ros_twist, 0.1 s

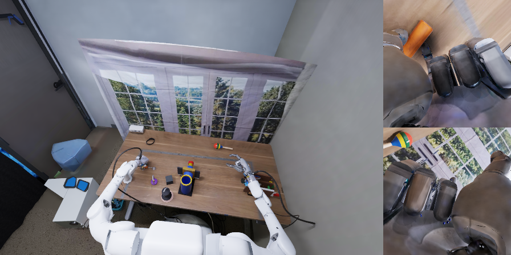R 578 -313 243, 35 87 -34, -93 37 -1, 70, tips -55 -128 228, -51 -213 228, -17 -148 123, 4 -150 118, 19 -160 112. L 614 370 13, 4 26 -96, 100 -4 4, 24, tips -67 143 223, -67 176 223, -34 144 124, -13 145 122, 3 152 113. Camera -98 -29 1280, 69 1 -72, 5 -100 4

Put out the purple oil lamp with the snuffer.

right_twist: {linear: {x: 0.000, y: 0.000, z: 0.000}, angular: {x: 0.00, y: 0.00, z: 0.00}}
right_gripper: {position: 0.072}
right_thumb: {thumb_x: 0.000, thumb_y: 0.000, thumb_z: 0.000}
right_index: {index_x: 0.000, index_y: 0.000, index_z: 0.000}
right_middle: {middle_x: 0.000, middle_y: 0.000, middle_z: 0.000}
right_ring: {ring_x: 0.000, ring_y: 0.000, ring_z: 0.000}
right_little: {little_x: 0.000, little_y: 0.000, little_z: 0.000}
left_twist: {linear: {x: 0.000, y: 0.000, z: 0.000}, angular: {x: 0.01, y: 0.03, z: 0.00}}
left_gripper: {position: 0.017}
left_thumb: {thumb_x: 0.000, thumb_y: 0.000, thumb_z: 0.000}
left_index: {index_x: 0.000, index_y: 0.000, index_z: 0.000}
left_middle: {middle_x: 0.000, middle_y: 0.000, middle_z: 0.000}
left_ring: {ring_x: 0.000, ring_y: 0.000, ring_z: 0.000}
left_little: {little_x: 0.000, little_y: 0.000, little_z: 0.000}
